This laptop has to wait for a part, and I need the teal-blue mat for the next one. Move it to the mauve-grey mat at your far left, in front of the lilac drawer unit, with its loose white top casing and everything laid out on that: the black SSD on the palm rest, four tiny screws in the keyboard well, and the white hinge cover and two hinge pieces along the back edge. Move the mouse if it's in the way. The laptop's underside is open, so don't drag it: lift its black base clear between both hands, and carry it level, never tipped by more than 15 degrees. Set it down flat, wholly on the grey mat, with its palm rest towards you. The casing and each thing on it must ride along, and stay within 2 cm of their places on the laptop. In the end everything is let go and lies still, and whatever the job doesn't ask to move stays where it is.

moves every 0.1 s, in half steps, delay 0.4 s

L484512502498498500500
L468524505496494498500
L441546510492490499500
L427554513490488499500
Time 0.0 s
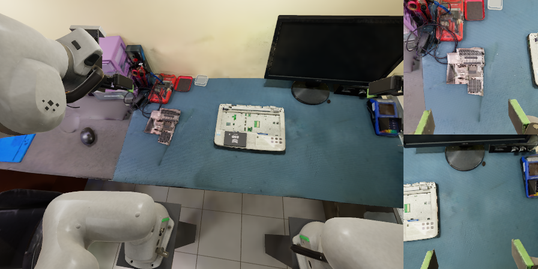C562 R602605323506589546599500488087e571560177 L424605347507588546599499488088e421559197

L411566515488486499500
L405570515488486499500
L401574516486486499500
L403572518486486499500
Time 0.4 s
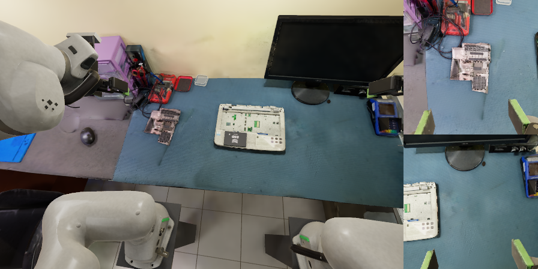C562 R602605323506589546599500488087e571560177 L416612347506590543600497494088e422556200

L403570518488484499500
L403570518488484499500
L403572516486486499500
L403570518486486499500
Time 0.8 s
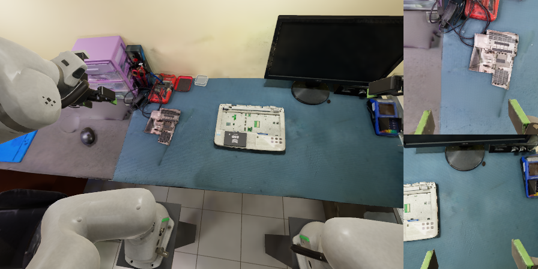C562 R602605323506589546599500488087e571560177 L396627350503594534600495505088e424545213

L401572518486484499500
L405572515488484499500
L405572517488486497500
L405572519488486497500
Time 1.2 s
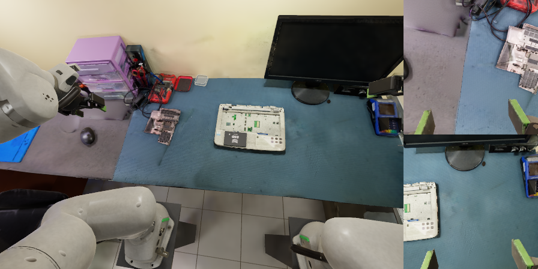C562 R602605323506589546599500488087e571560177 L376642352500597524598495518088e420536235

L403572520488486497500
L405572519488486497500
L413566519488486497500
L419558516488488499500
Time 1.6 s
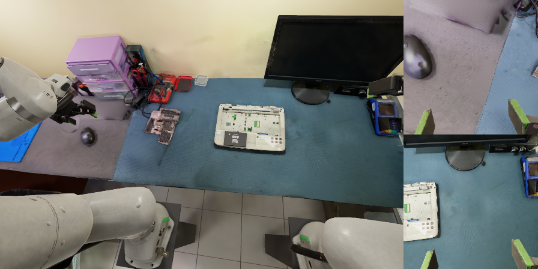C562 R602605323506589546599500488087e571560177 L354659355499599513595497531088e414534264

L437544514492490499500
L449538509494492497500
L466526505496494496500
L477518506
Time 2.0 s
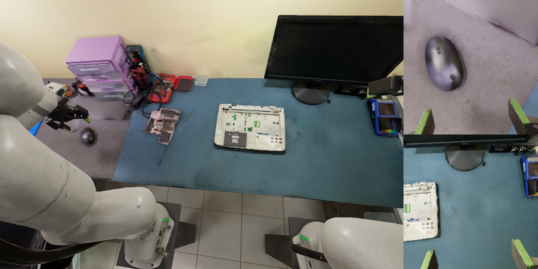C562 R602605323506589546599500488087e571560177 L338672357499600505592499540088e410539287

L492506505
hold
hold
hold
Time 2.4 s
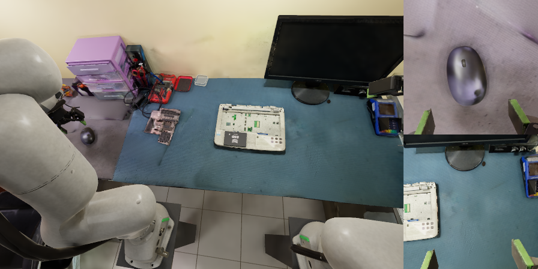C562 R602605323506589546599500488087e571560177 L328679359500600500589500545088e406546299

hold
L500514502
L498530502
L496554504
L496566504
L498564504
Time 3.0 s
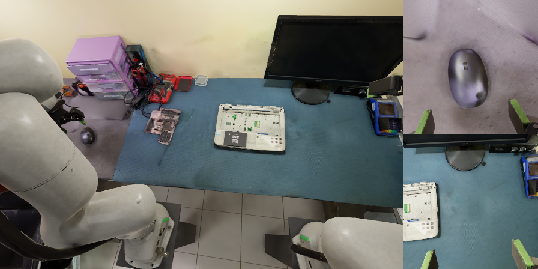C562 R602605323506589546599500488087e571560177 L328680359500600501589499545088e404548301

L498556502
L498540502
L496532502
L496518502
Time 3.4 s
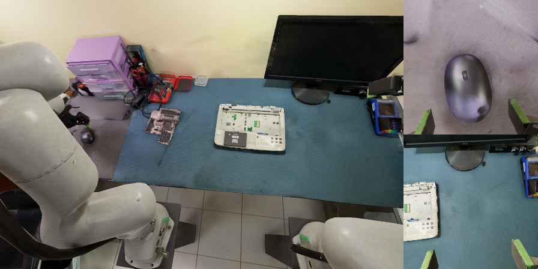C562 R602605323506589546599500488087e571560177 L328691359500600500589499545088e402551305

L498512502
L500504502498500502460
L498502500498500502460
L498502500498500502460
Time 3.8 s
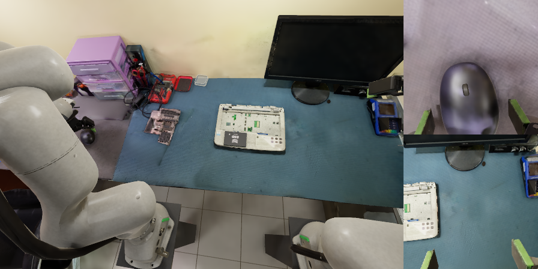C562 R602605323506589546599500488087e571560177 L327699359500600500589499545088e400556309

L496502498500500500460
L498502498500500500460
L498502498500500500460
L498502500500500500460
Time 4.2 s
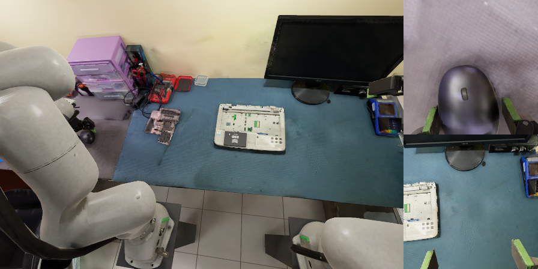C562 R602605323506589546599500488087e571560177 L328700360500600500589500545072e400556310

hold
hold
hold
hold
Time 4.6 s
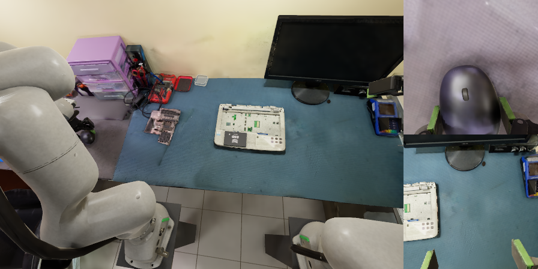C562 R602605323506589546599500488087e571560177 L327700360500600500589500545068e400556310

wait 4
L498486500500504500490
L498470500500510500490
L501450506500522500490
L505442512500534500490
L506460523498544500490
L505478534498550500490
L502492542500554500490
L500494538500554500490
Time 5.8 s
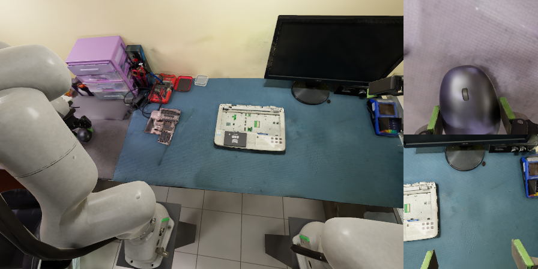C562 R602605323506589546599500488087e571560177 L327693361500600500594500534068e400554307

L500496536500552498490
L502496542500552498490
L500498544500554500490
L500498540500554500490
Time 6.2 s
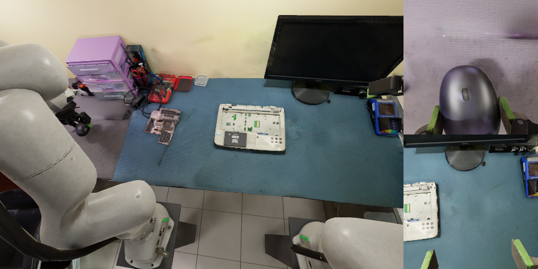C562 R602605323506589546599500488087e571560177 L327689368499600500600501496068e400553306

L502498540500554500490
L500496540500554500490
L500498540498554500490
L502500542498552500490
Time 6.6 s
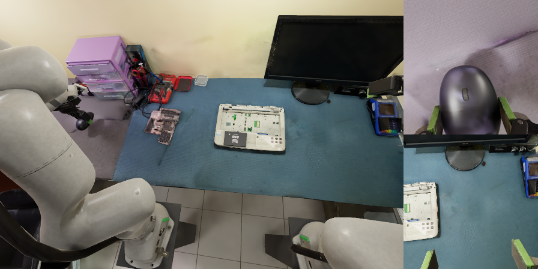C562 R602605323506589546599500488087e571560177 L328689376500600500590500457068e397556308

L500504540500552500490
L500508540500554498490
L499516532500548498490
L499520528498540500490
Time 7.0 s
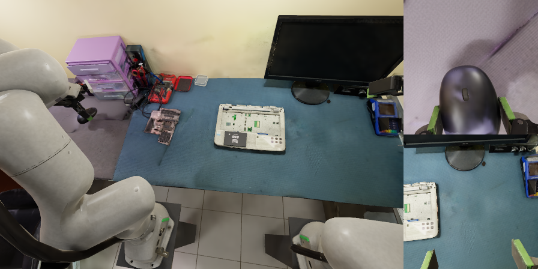C562 R602605323506589546599500488087e571560177 L328689386500600500562500421068e394560310

L502530516500528500490
L501536508500518500490
L498530500500510500490
L498520500500506502490
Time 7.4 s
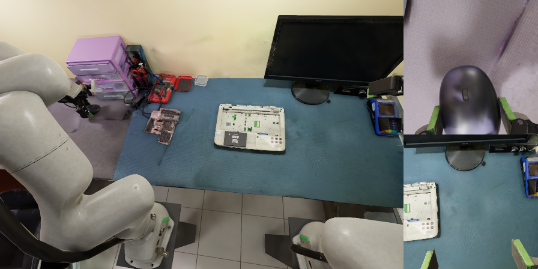C562 R602605323506589546599500488087e571560177 L328692392501600500533500406068e391564313

L500506504
L502502502500504500490
L502502502500502500520
L502502502500500500520
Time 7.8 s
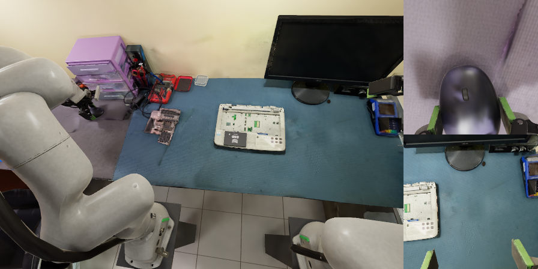C562 R602605323506589546599500488087e571560177 L328699393501600500522500402068e388568315

L502502502500500500520
L500500502500500500513
L500498502500500500505
hold
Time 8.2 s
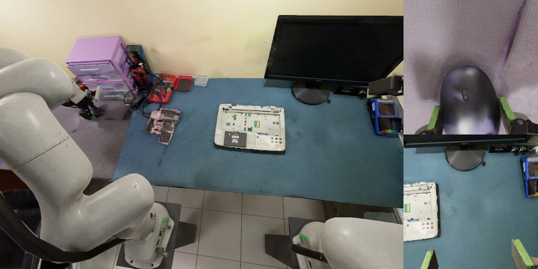C562 R602605323506589546599500488087e571560177 L328700394501600500520500402071e388569315

hold
hold
hold
hold
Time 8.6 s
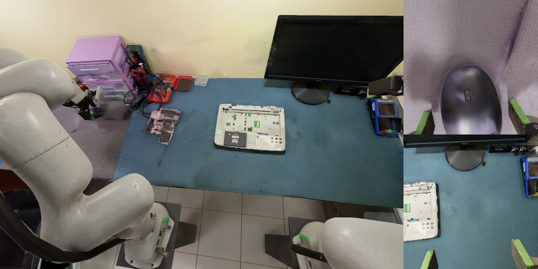C562 R602605323506589546599500488087e571560177 L328700394501600500520500402088e388568315

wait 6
L500478500
L500458500
L502424498
L502408496
L517394492
L533390489500502500500
L575424483500506498500
L604458478499506494500
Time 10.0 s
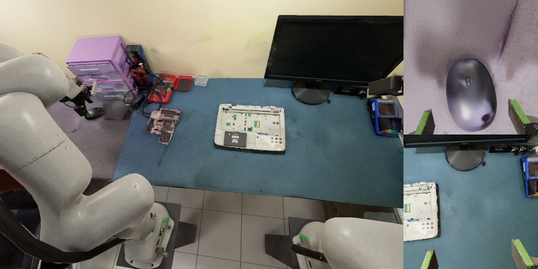C562 R602605323506589546599500488087e571560177 L328689394501600500520500402088e390563311

L622496474499506494500
L618504476502508496500
L620508474502508496500
L620508476501506494500
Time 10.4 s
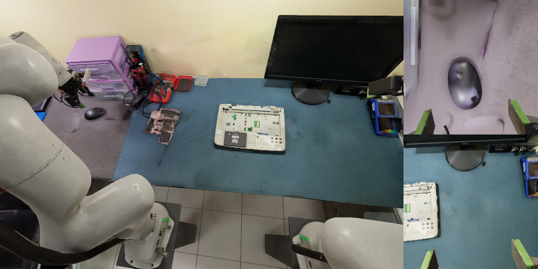C562 R602605323506589546599500488087e571560177 L338670392502600500517499401088e398552303

L620506476501506494500
L618506476503506494500
L618506474503506494500
L618506474501508494500
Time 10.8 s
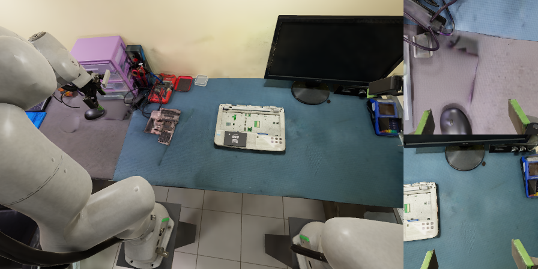C562 R602605323506589546599500488087e571560177 L364671387506600499511498401088e406544296

L618506476501508494500
L620506478501506494500
R500500500500500500485 L620508476501506494500
R500500500500500500485 L618506476501506494500
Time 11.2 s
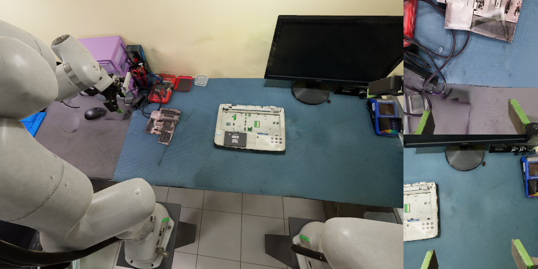C562 R602605323506589546599500488087e571560177 L389672382510599499505498400088e414539289

R500500500500500500473 L618506476501506494500
R500500500500500500483 L618506476501506494500
R500500500500500500471 L620506476501506494500
R500500500500500500478 L618506478501506494500
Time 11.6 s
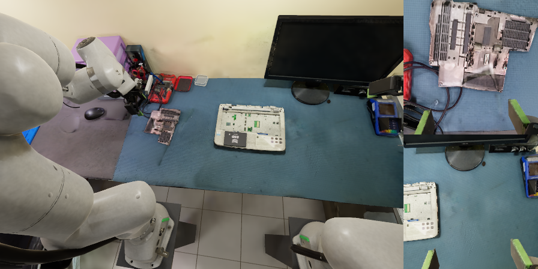C562 R602605323506589546599500488076e571560177 L417673376515599498499498400088e421537284

R500500500500500500472 L616506477501506494500
R500500500500500500482 L618506478501506494500
R500500500500500500471 L620506476501506494500
R500500500500500500477 L618508478501506494500
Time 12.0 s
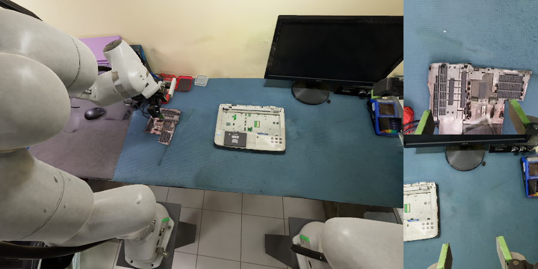C562 R602605323506589546599500488047e571560177 L442675371518598497493498400088e426536281

R500500500500500500472 L609508481501506494500
R500500500500500500481 L599508484501506494500
R500500500500500500486 L579506488499504494500
R500500500500500500491 L565506490500502496500
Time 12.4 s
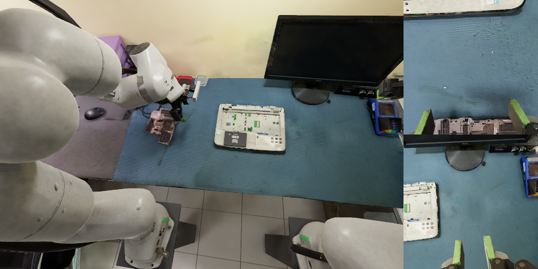C562 R602605323506589546599500488024e571560177 L464675366521598496488499401088e430536281

L542504496
L530502497502502498500
L512502499
L502502502
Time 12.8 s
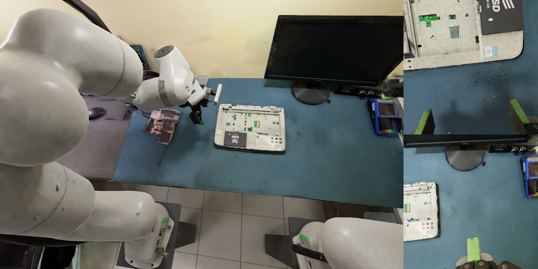C562 R602605323506589546599500488000e571560177 L485677362525597495484499401088e434537283

hold
hold
hold
Re498500500
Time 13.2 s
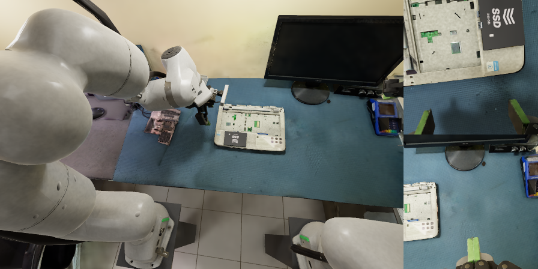C562 R602605323506589546599500488000e571560177 L488677361525597496483500402088e435537284

R502500500498498496500e490496505
R506502501495496492500e477492510
R510504501493494489500e462486520
R512506503493492487500e450482527
R514508503490490483500e445482532
R515512505486488481500e440478540
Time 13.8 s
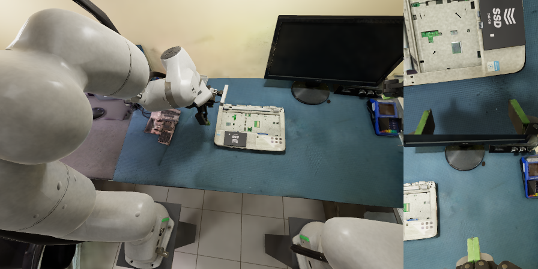C562 R602606323507589545599498489000e570560178 L488677362526597496483500402088e435537284

R515516509484486481500e437474552
R515522509480484484500e434474563
R515530509478482484500e432476569
R515538511474480484500e433476579
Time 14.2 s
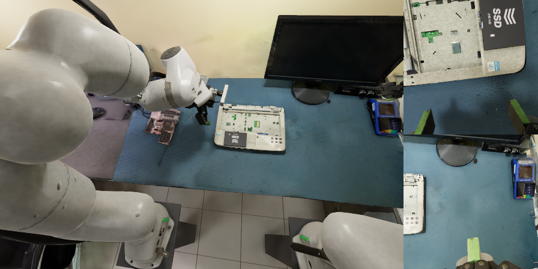C562 R605607324514591540599487496000e561557183 L488677362526597496483500402088e435537284

R515546513473476487500e438478586
R513556513471474491500e445478594
R511564513471472495500e453480599
R509572513470470499500e462482604
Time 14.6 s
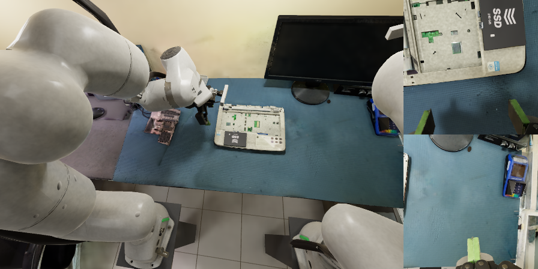C562 R609614325522594527596474513000e547551198 L488677362526597496483500402088e435537284

R507578511470468505500e472484607
R503584512471466509500e485486610
R497588510473466515500e496488607
R489592509476466518500e506490602
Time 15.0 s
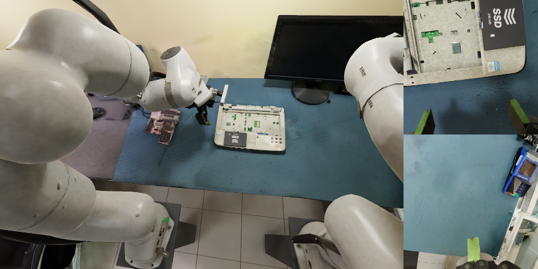C562 R611626327523596513590474535000e539547214 L488677362526597496483500402088e435537284

R483590510480464524500e518490599
R477588510485464528500e525492592
R469582511489464531500e532494583
R463576514493464533500e540494576
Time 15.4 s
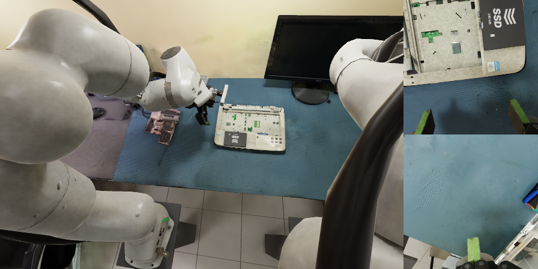C562 R611644328514599497579491560000e537544235 L488677362526597496483500402088e435537284

R455568516497466534500e545494568
R452558519504468536500e548494558
R448546523508470535500e549494547
R446536527511470533500e550494539
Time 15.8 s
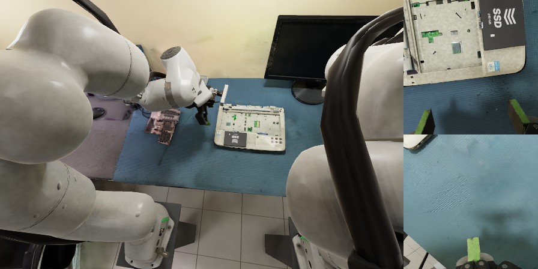C562 R605662329496599487560513579000e542542253 L488677362526597496483500402088e435537284

R445526532515472533500e549494531
R447516533519476530500e547494524
R453506535519478528500e544494518
R455500535520480524500e539494512
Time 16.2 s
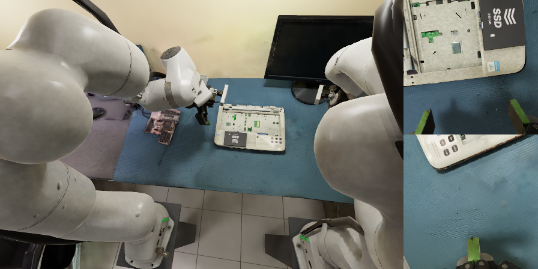C562 R595673333474596486535522591000e552541264 L488677362526597496483500402088e435537284

R461494534520484520500e535496509
R467492529518486518500e530496503
R472490527515488515500e526496503
R478488524513490511500e520498502
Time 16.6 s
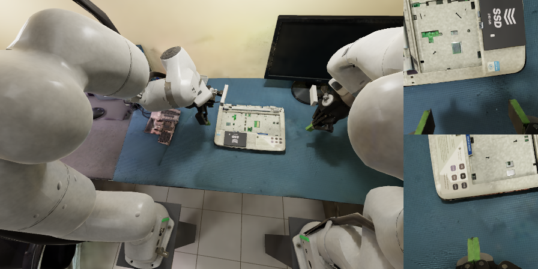C562 R584676339456590492514515598000e561540268 L488677362526597496483500402088e435537284

R483490516511492507500e514498499
R489494509507496505500e508498499
R498500504e504500500
hold
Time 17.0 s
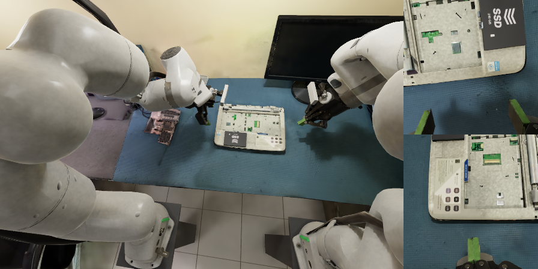C562 R578674346446584499502503600000e567539269 L488677362526597496483500402088e435537284

hold
hold
hold
hold
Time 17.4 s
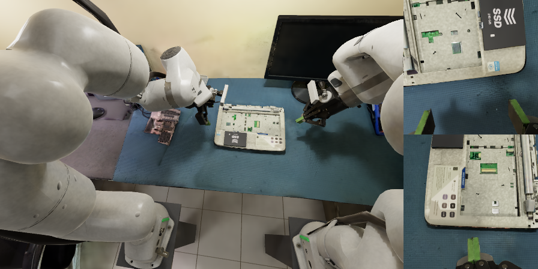C562 R577673347444583500501500600000e569539269 L488677362526597496483500402088e435537284

hold
R500494500e509496491
R506480501502500496500e526488475
R512466501501500494500e552480455
R516458500501500494500e581476442
R520466498e605484441
R518480496e623496446
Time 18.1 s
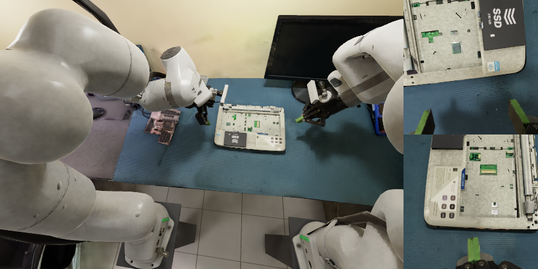C562 R577673347444583500500500600000e571538268 L488677362526597496483500402088e435537284

R512498497e638512454
R496522496e650528469
R488536497498502502500e633540487
R485540495498500504500e601542502
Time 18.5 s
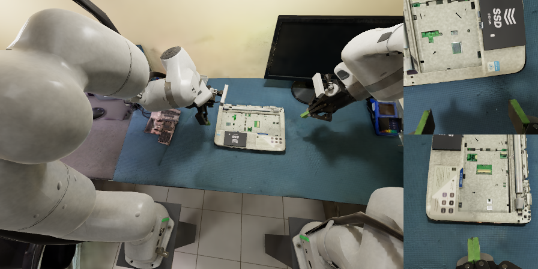C562 R581664348447585502500498600000e589536258 L488677362526597496483500402088e435537284

R480538496496498504500e571538511
R486526497e543526512
R496510500e517510504
hold
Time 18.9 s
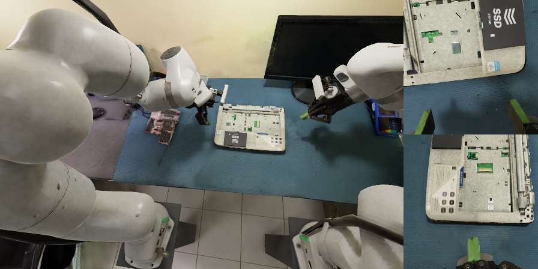C562 R579669347445583501501499600000e611540253 L488677362526597496483500402088e435537284

hold
hold
hold
hold
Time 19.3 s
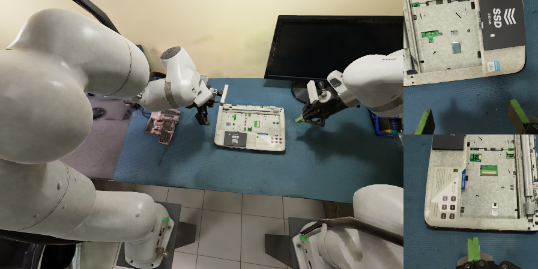C562 R576673347443582500500500600000e621545255 L488677362526597496483500402088e435537285

hold
R498518502 L500518498
R497536506 L502536498
R493560509 L502560498
R491572511 L504566500
R495548507 L502542500
R495542507 L504534502
R498544502 L504538502
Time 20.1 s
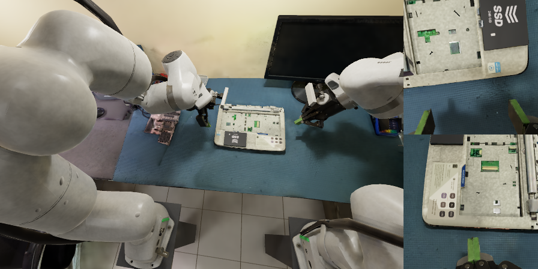C562 R576678347444583500500500600000e621547258 L489682361526597496483500401088e435539288

R494556501 L504550500
R490546505 L504544502
R496526504 L504520502
R496520502 L506512499
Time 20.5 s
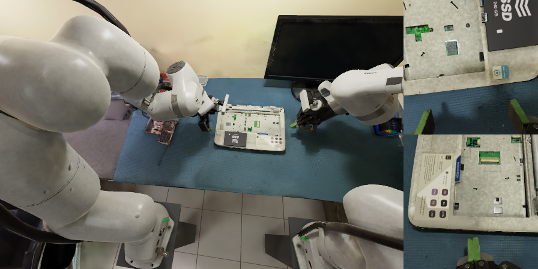C562 R575689348444583499500501600000e627553265 L489693361526597496483500401088e436543297

R492514503 L508510499
R492510503 L508508501
R492504503 L506500501
R492504503 L506498499
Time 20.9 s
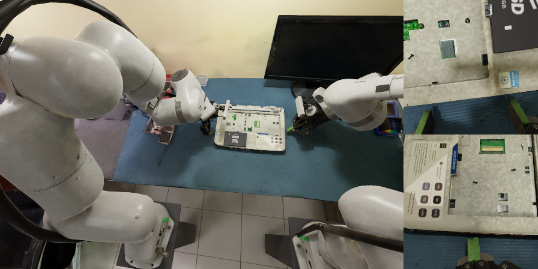C562 R574695348444583500500500600000e629557270 L490699361526597496483500402088e437547303

R492504501 L506498499
R490504501 L506498499
R486502501 L510496497
R484502502500502502500 L512494497500500498500
